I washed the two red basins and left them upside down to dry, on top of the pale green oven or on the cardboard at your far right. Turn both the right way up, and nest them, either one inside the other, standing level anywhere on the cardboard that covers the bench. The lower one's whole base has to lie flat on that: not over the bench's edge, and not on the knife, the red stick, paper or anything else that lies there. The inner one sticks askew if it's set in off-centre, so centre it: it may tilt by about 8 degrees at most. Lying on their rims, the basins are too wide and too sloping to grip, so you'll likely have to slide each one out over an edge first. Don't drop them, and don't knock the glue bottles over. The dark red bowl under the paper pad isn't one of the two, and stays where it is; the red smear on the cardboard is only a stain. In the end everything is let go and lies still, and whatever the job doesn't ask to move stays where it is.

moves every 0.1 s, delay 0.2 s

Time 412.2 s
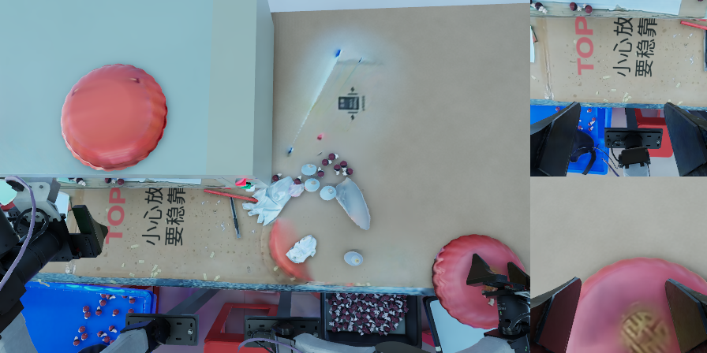C581 R621725220519532593593525472087 L394661249499582557600500502087

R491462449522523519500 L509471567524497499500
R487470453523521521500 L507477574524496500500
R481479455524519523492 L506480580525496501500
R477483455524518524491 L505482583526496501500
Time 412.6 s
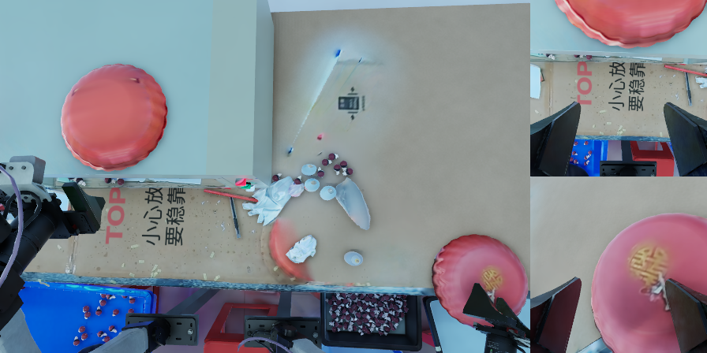C581 R616721202539523589571554455087 L398654265500569572600498502087

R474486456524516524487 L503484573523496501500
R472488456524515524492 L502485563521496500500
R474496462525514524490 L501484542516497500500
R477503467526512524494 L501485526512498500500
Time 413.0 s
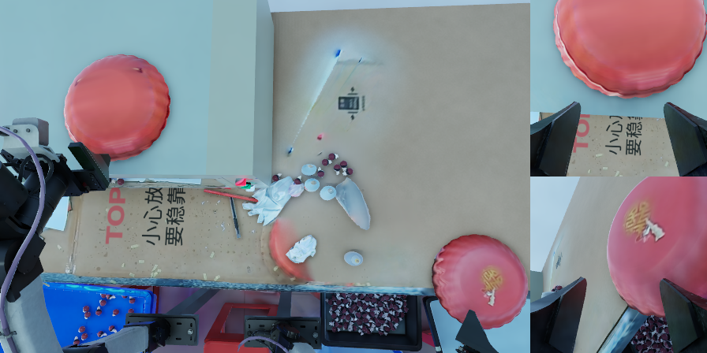C581 R606724186551517584539583460072 L399653285498556583600499504087

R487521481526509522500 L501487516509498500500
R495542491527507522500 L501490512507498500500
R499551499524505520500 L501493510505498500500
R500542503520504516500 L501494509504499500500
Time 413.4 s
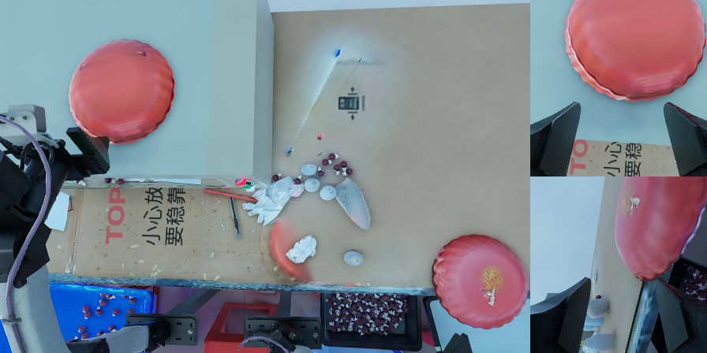C581 R601731177559510580510597480067 L399651290497550587600498505087

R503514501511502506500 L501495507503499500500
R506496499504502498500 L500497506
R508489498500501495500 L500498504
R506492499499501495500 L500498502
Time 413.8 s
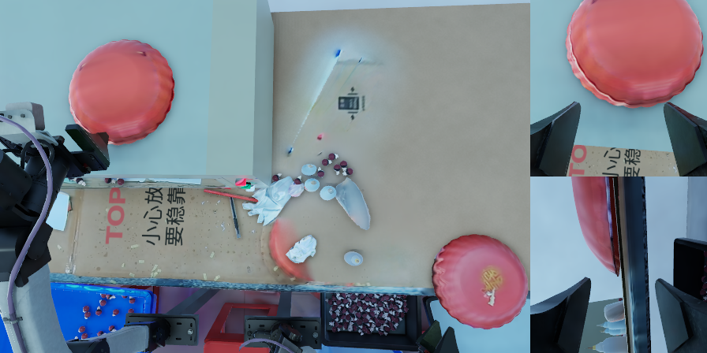C581 R599744179560507580491600497067 L399650292496548588600498506087

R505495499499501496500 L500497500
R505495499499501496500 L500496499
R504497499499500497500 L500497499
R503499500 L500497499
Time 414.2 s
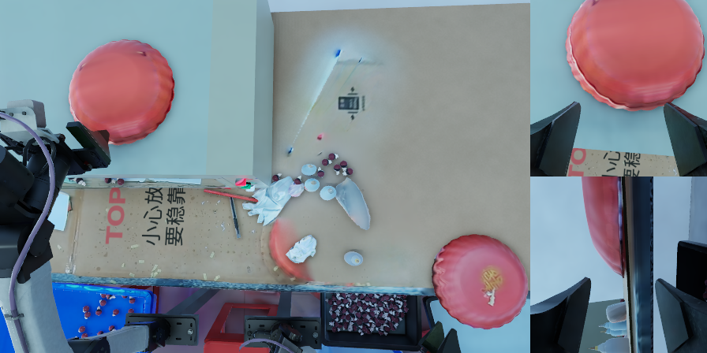C581 R600742178560506579494600497067 L399650292495548588600498506087

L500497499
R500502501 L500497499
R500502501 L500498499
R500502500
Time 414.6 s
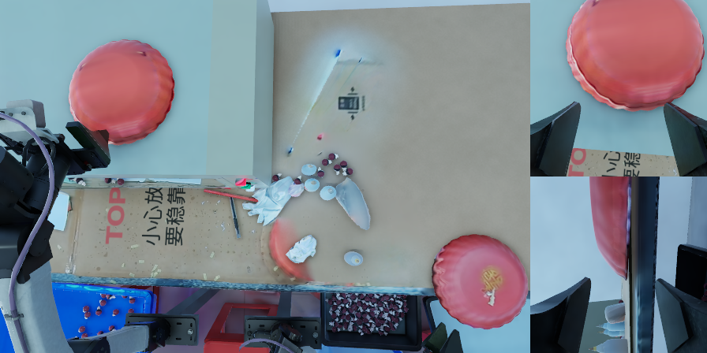C581 R601741178560505580496600497067 L399649292495547588600498506087

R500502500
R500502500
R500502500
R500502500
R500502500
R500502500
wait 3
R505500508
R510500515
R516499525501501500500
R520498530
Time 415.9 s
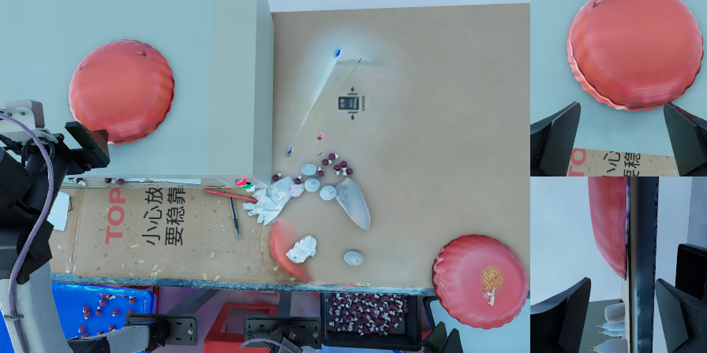C581 R601741180559505580496600497067 L399649292495547588600498506087

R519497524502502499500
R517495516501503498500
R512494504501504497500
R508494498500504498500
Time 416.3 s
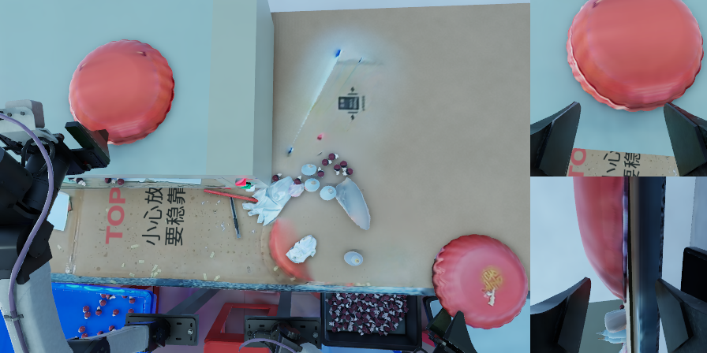C581 R606742191558505582494600498067 L399649292495547588600498506087

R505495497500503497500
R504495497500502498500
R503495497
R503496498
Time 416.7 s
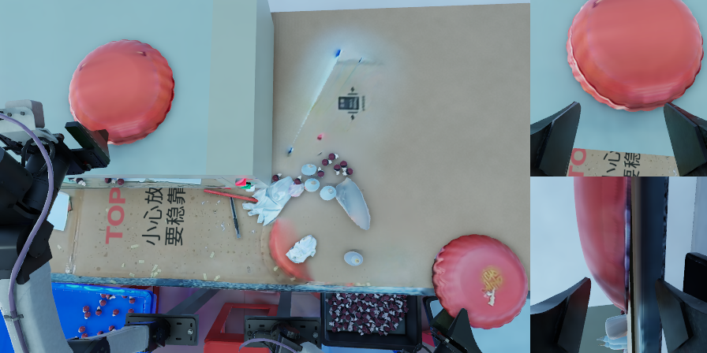C581 R607742191559505580495600498067 L399649292495547588600498506087

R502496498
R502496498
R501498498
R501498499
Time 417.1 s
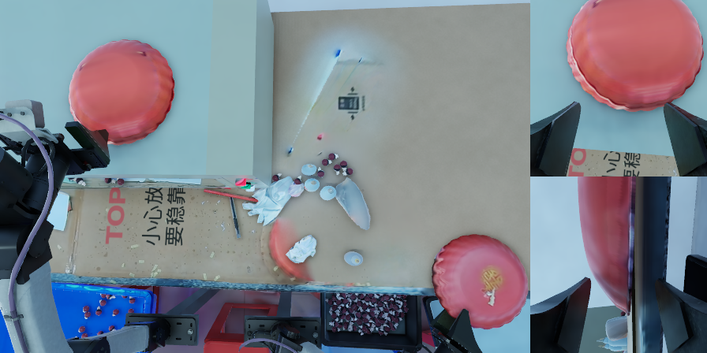C581 R607741191560504580496600498067 L399649292495547588600498506087

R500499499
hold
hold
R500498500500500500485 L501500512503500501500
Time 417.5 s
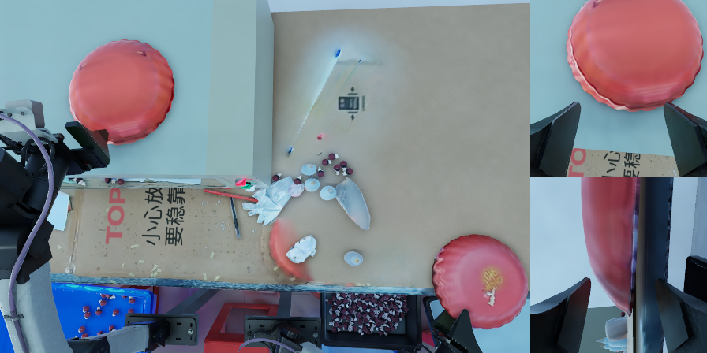C581 R608741191560504580496600498067 L399649292495547588600498506087

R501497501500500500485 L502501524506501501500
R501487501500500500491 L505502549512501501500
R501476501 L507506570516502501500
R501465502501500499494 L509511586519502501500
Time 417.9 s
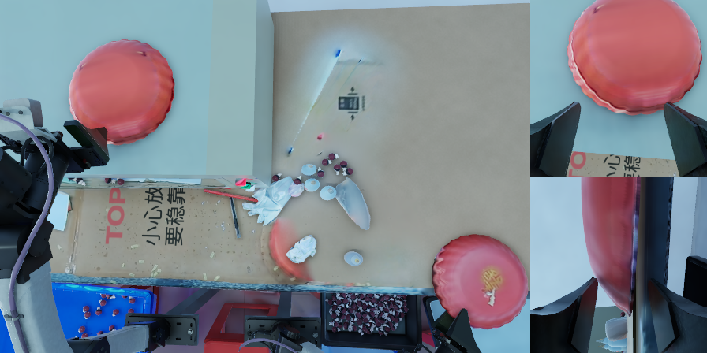C581 R608741191560504580496600498052 L399647295495542591600498506087

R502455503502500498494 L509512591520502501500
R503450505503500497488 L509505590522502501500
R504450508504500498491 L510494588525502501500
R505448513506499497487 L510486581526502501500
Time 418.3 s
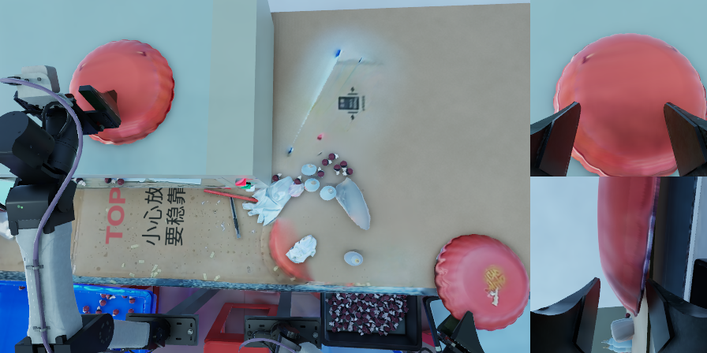C581 R609732190561501579499600499044 L401656320497530595600498504087

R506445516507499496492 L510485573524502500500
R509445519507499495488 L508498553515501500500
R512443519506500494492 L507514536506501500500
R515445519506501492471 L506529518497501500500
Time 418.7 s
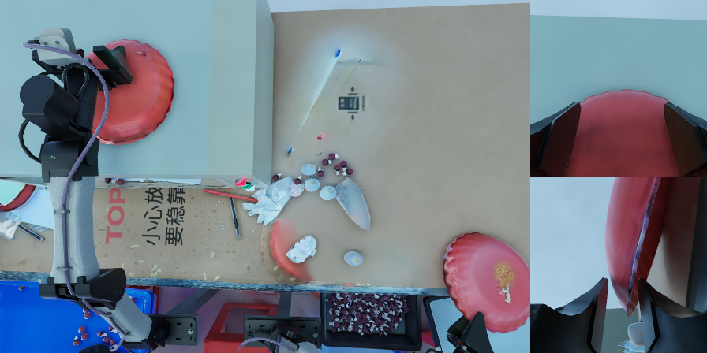C581 R611722194560497580498600506029 L402655343498510599600498502087

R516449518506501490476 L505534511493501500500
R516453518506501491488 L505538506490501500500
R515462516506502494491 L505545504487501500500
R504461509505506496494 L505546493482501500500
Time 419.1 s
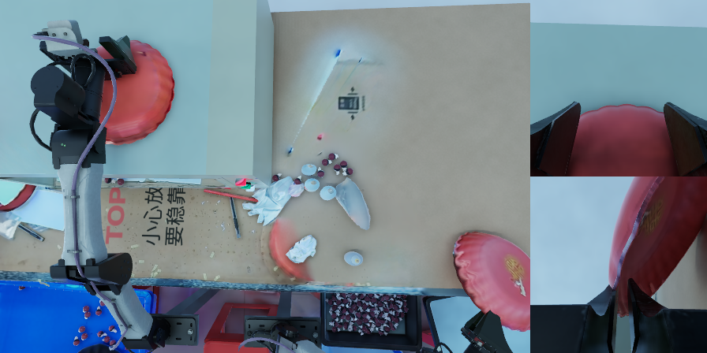C581 R615709201558487580507599511007 L402659346498511599600498502087

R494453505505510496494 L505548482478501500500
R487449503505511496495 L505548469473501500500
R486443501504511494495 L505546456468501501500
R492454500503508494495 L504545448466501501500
